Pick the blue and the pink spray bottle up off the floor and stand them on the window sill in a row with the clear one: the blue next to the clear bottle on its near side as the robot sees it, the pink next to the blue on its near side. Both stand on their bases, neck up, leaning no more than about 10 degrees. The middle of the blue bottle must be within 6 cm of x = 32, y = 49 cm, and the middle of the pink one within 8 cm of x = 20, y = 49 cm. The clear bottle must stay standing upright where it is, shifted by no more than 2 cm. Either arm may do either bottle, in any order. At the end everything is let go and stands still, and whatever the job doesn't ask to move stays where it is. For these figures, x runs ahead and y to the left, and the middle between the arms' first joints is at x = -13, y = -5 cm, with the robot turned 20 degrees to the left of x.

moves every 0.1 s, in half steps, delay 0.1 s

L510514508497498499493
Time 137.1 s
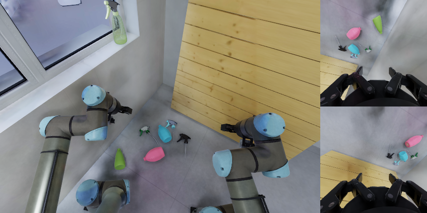C550 R594674355508589545402499519088 L449674384508589546402500518087

L520528516497498499493
L542558533490492499486
L554576541485486498493
L571596552477480498487
L572602554476478496493
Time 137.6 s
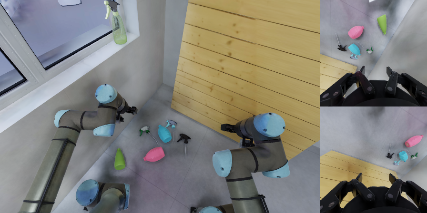C550 R594674355508589545402499519088 L457684390506592540401502511073

L577606558475476497486
L577604558475474497492
L578604557473474498486
L577604555475474497493
L576604556475474497486
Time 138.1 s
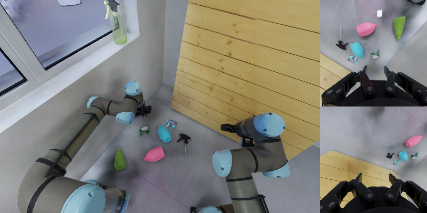C550 R594674355508589545402499519088 L474709403502598521401504491056

L577604555475474497492
L577606555472474497493
L576608553472474497500
L570606551475476497500
L564604545477478498500
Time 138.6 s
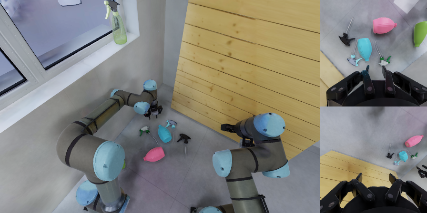C550 R594674355508589545402499519088 L492733415503600500405503470045

L549592533481482496500
L537582524483484496500
L519558514489490498500
L508542509494494499500
L502518503
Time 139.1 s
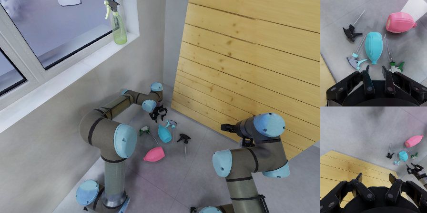C550 R594674355508589545402499519088 L501751421506599487409500458045

L501510502
hold
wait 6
L501516497
L502532496
L506556491
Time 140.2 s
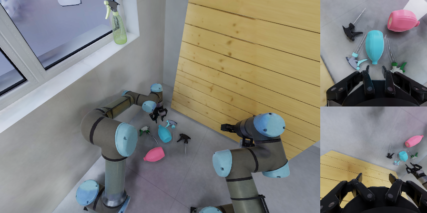C550 R594674355508589545402499519088 L501754422506599487410500457045

L510566489
L507566489
L504556491
L503540493500500500460
L503528493500500500460
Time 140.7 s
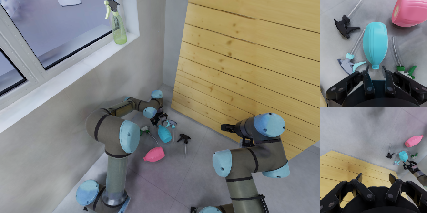C550 R594674355508589545402499519088 L502767420506599487410500457045

L502514496500500500460
L502506496500500500469
L501502497500500500476
L501502497500500500476
L501500497500500500476
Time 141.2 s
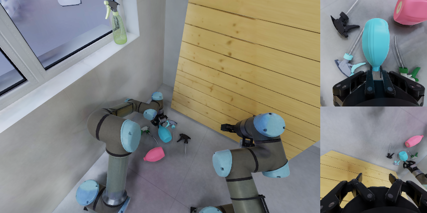C550 R594674355508589545402499519088 L503770420507599487410500457023

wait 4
L500480500
L500460500501500502490
L498420501508500505490
L494392502511498507490
L484366505518498510490
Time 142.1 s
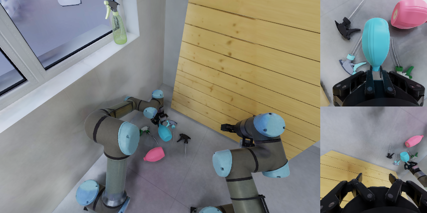C550 R594674355508589545402499519088 L502761419505599489410500457023

L478358509519498512490
L471354511523498514490
L467354511523496514490
L464356511526496515490
L464356514525496513490
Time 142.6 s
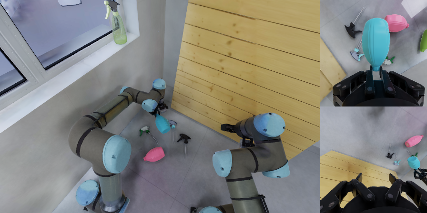C550 R594674355508589545402499519088 L496729421495600506411498455023

L462358515526498515490
L459358514524498516490
L456358513524498516490
L456356513525496513490
L456358516526496515490
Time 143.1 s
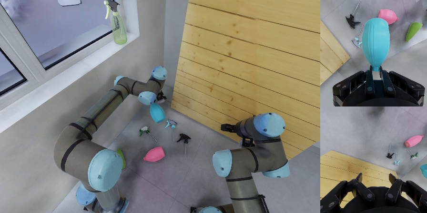C550 R594674355508589545402499519088 L487697424483595525412496452023

L456358513526496515490
L455358514524496516490
L456358513526496515490
L455358514526496515490
L454358513526498515490
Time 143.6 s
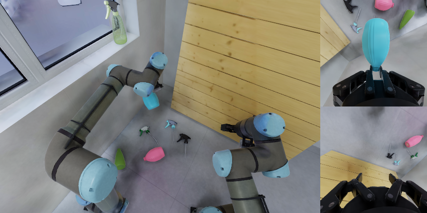C550 R594674355508589545402499519088 L477664427471586542414496449023

L454358513524498516490
L454358513524496516490
L452358514526496515490
L452360514526496515490
L451360517527496516490
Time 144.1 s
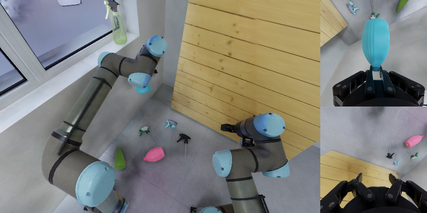C550 R594674355508589545402499519088 L466632430460572557416497446023

L451358517527494516490
L448362519525494517490
L447364517525494517490
L443368519525494517490
L442370520528494518490
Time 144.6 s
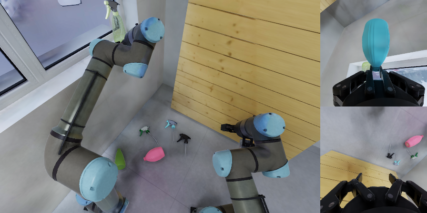C550 R594674355508589545402499519088 L454600433449552569419497442023

L438388522528494518490
L439404524525494517490
L441434526522494517490
L442452527522494517490
L437478528522494517490
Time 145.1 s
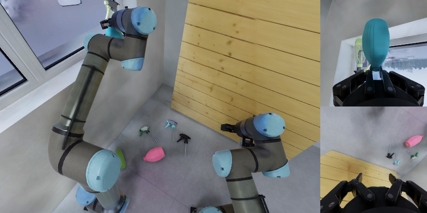C550 R594674355508589545402499519088 L441577439441530575422499438023

L434490527521494518490
L439512527517494515490
L445520525516494514490
L461526520511496507490
L474522514506498506490
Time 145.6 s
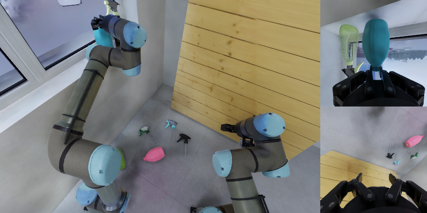C550 R594674355508589545402499519088 L428577444435511575424499434023

L490514506
L494502502
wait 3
L500500500
L500504500
L500506500
L500508500
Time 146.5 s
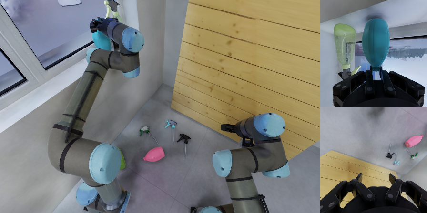C550 R594674355508589545402499519088 L425580446434509575425499434023

L500506500
L500506500
L500506500
L500504500
L499504498
